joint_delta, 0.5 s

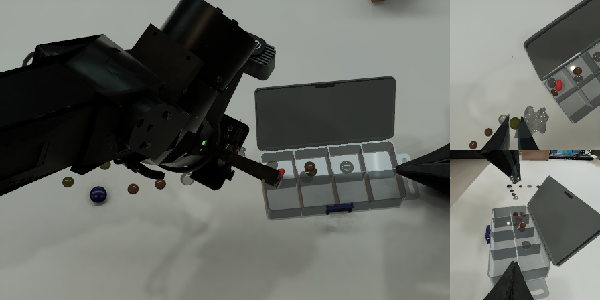R joints -8 126 67 -40 -77 -102, 354 -184 29, 9 97 -23, 100 -9 0, 0. L joints -42 112 81 -32 -6 -10, 361 7 63, 37 -23 -90, -51 -86 1, 10. Camera 5 0 695, 49 -1 -87, -1 -100 0

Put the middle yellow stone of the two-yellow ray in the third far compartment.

R500501495511534505500 L402702781422469450496
